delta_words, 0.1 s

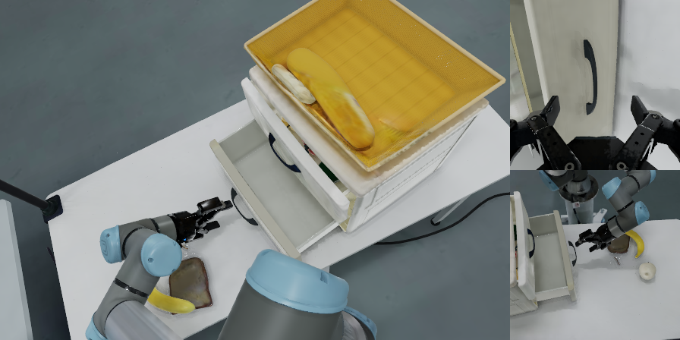R -222 927 286, 64 65 41, -55 76 -35, 88. Camera 1053, -14 91 40, 99 15 0

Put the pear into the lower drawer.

R left 22 near 2 tipnear 3 cw 10 tipleft 14 close 1
